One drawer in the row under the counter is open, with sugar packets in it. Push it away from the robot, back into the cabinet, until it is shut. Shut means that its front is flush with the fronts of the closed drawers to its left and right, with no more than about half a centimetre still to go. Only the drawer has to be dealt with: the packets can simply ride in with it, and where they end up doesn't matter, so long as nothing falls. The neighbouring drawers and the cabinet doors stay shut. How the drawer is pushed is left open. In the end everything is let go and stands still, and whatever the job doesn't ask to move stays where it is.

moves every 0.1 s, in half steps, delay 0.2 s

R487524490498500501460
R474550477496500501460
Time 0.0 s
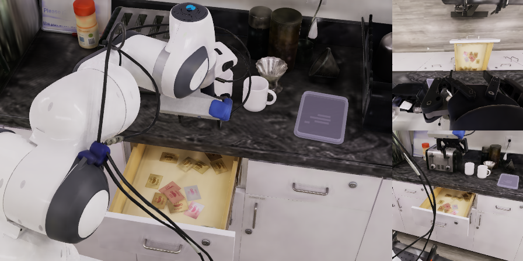C543 R501723495507598517403503523089e442642377

R466566471496500501460
R459574469497500500460
R457576465500500500460
R454576462500500500460
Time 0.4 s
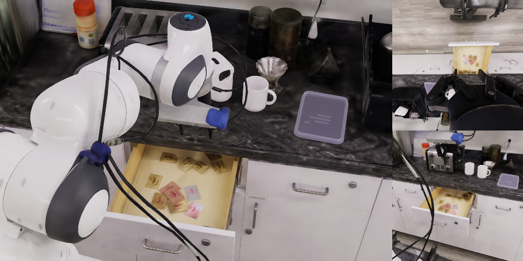C543 R497732492505599513402502522057e442642377

R465554469502500499460
R465554469502502499462
R463556470500502497471
R458566467499502498481
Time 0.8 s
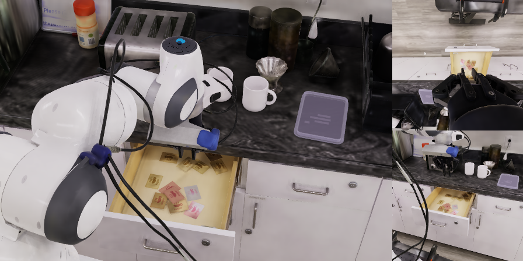C543 R492743487503599511402501521019e442642376

R466554473500500497490
R469556474500500497500
R469562474
R466572471499502498500
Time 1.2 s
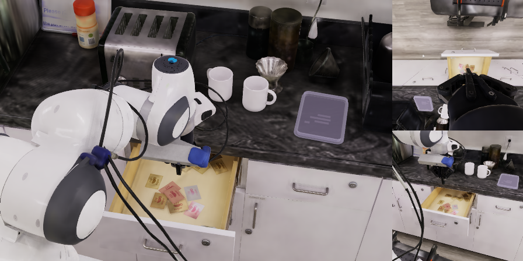C543 R487753483503600509402501521000e441642376

R471558477
R474562480
R473570483499500498500
R472582481496500498500
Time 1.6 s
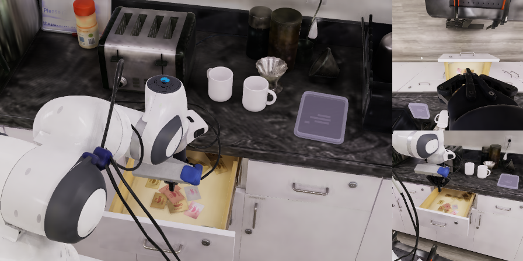C543 R483763479502600508402500521000e442642377

R476568486
R478570489
R477574490497500500500
R474586487
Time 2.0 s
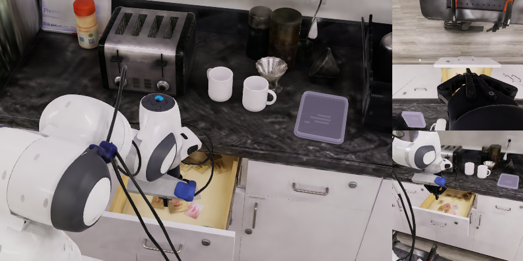C543 R479774475501600505402500520000e443642382

R480570491
R481576492497502500500
R482580494496502501500
R481590495
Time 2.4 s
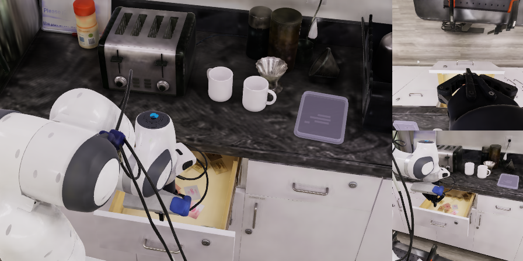C543 R477785473501600504402501519000e445642391

R483574498
R484580500497502503500
R487584503
R490586503497500503500
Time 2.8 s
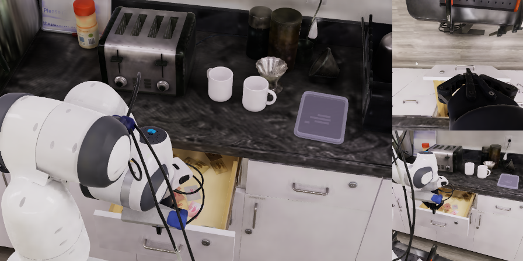C543 R475796471501600501402501519000e448643402

R495596509
R499600518
R505576522
R513562541
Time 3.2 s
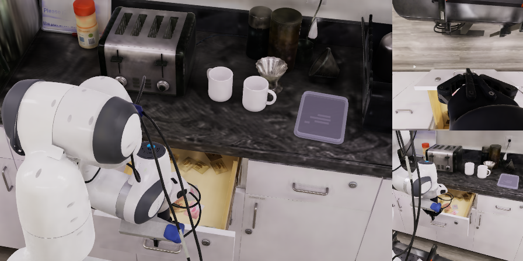C543 R472808470500600500402500520000e450647416

R519548559
R521530578
R522520585
R521512591504500499500
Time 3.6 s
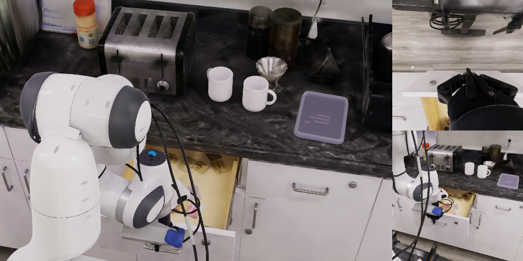C543 R474816475500600499402500520000e453652428

R517508591507500499500
R515506596510500500500
R515504606513500500500
R517500607514500499500
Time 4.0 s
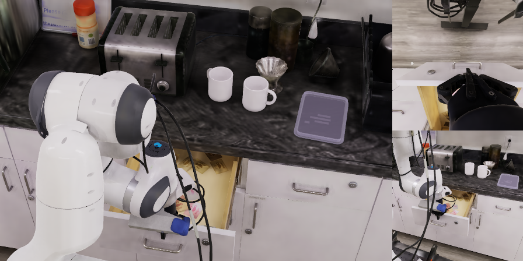C543 R477817486501600502402501519000e454656433

R519500616517500499500
R520500620520500497500
R520500620520500497500
R522500626523500497500
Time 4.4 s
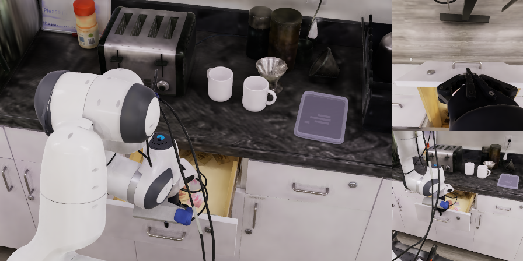C543 R479817498502600507402500519000e455659437

R523498628523500497500
R523498625523500497500
R523498628523500497500
R524498629523500497500
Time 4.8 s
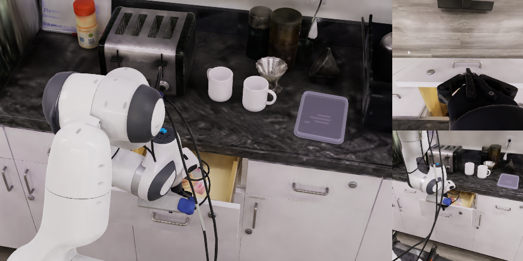C543 R481818511503599515402500519000e457663442

R523496625523500497500
R524496629525500496500
R524496629525500496500
R525496626525500496500
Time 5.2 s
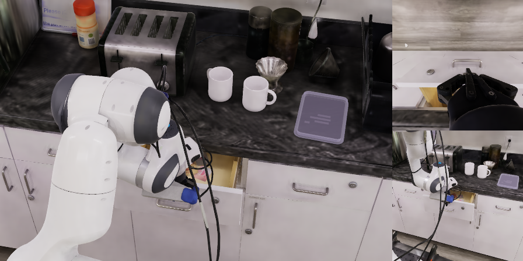C543 R484818525505597523402500519000e459668446

R525494626523500497500
R522494621523500497500
R522494611520500497500
R519494597519500495500
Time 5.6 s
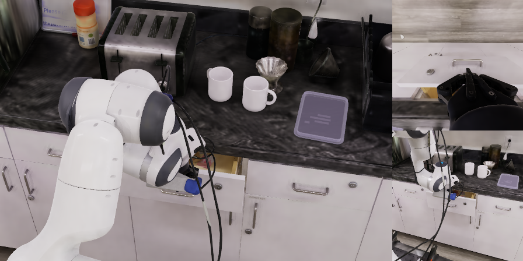C543 R486818539506595531402500520000e461674450

R514494576515500496500
R514494566513500497500
R511494558512500498500
R511492555510500497500
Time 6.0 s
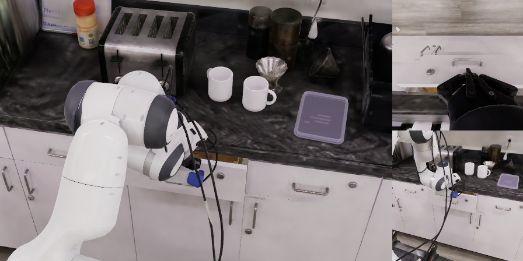C543 R488818548507593536402500520000e462678453

R510492551509498498500
R510492551509498498500
R510492548509498498500
R509492547509498498500
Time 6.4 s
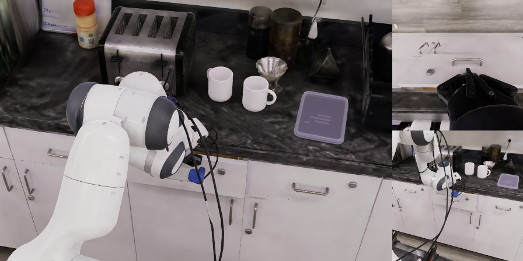C543 R489818551507592538402500520000e462680454

R509492544509498498500
R507492538506498498500
R508492532506498498500
R507492528
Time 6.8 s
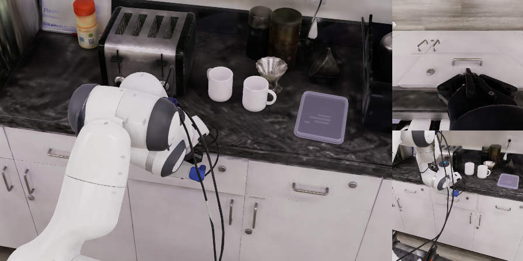C543 R489818554508592539402500520000e463681455

R506492526
R506492523
R506492523
R505492522
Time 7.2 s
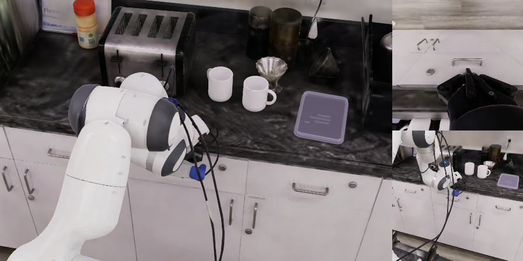C543 R489818555508592539402500520000e463682456

R504494517
R503494513
R503494513
R503494513
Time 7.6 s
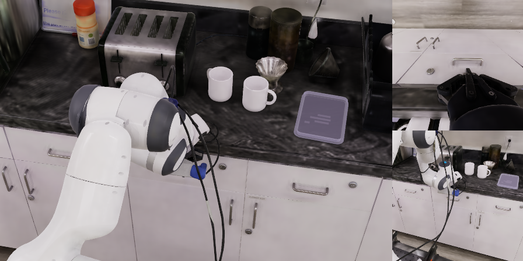C543 R490818556508591540402500519000e463682456

R503494513
R503494513
R503494513
R503494513
R503494513
R503494513
R503494513
R496488485
R491482456
R492482455
R483458418501502502540
R477436385497500503540
R472408366494500502540
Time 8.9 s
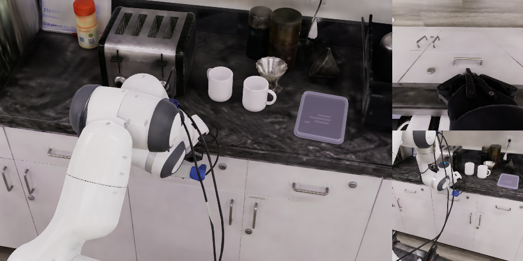C543 R490817555509590543402500519003e463680454

R475420382494500502540
R473408380493500501540
R475436402493500501540
R478460418493500501540
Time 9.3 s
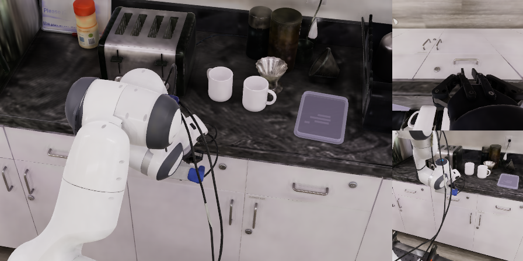C543 R488806546509589544402500520039e463671447

R482482433493500503540
R486496444493500503532
R488502450493500503523
R489502455494500502514
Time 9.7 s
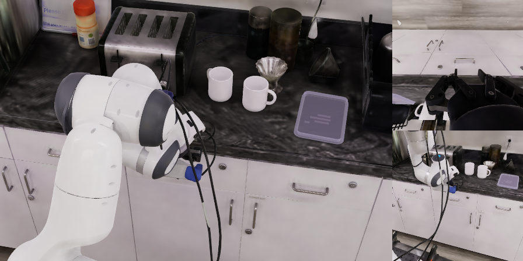C543 R487801541509589544402500519074e461665442

R489500460494500502505
R492498471
R493496482
R497498493
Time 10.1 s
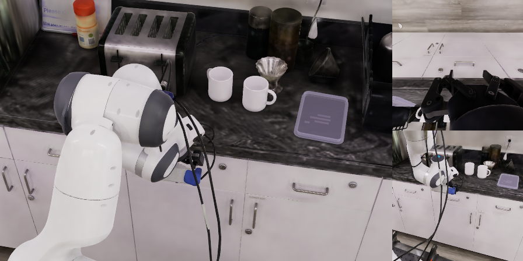C543 R486801537508590542402500520089e461663440

hold
R500504503
R501504504
R502504506
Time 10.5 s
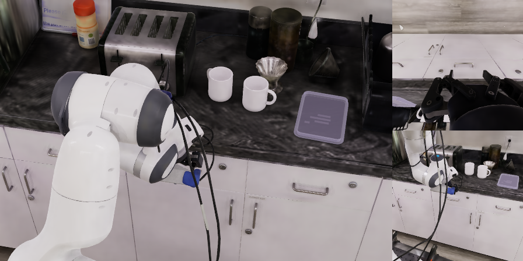C543 R485800535508591541402500520089e461662439

R502504506
R502502506
R502502506
R502502506
R502502506
R502504506
R503504503
R503504503
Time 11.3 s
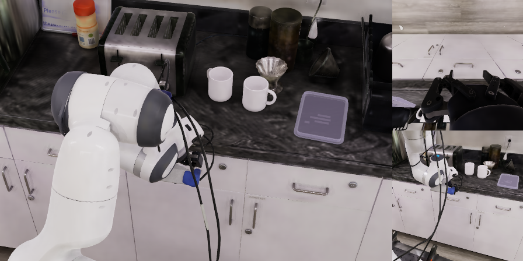C543 R485800535508591541402500520089e461662439

R501506502
R501504502
hold
hold
hold
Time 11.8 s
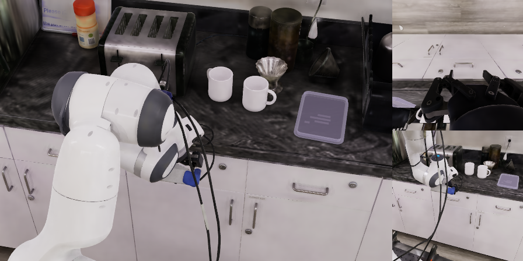C543 R485801536508591541402500520089e461662439

hold
hold
hold
hold
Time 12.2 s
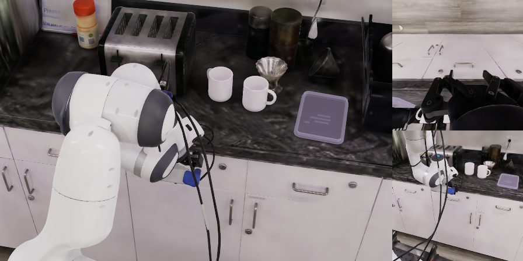C543 R485801536508591541402500520089e461663440

hold
hold
hold
hold
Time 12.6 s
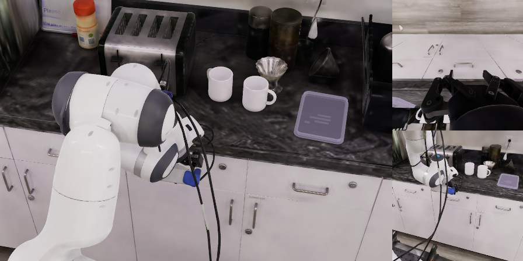C543 R485801536508591541402500520089e461663440

hold
hold
hold
hold
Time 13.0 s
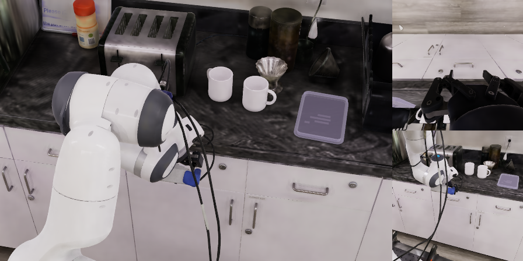C543 R485801536508591541402500520089e461663440

done
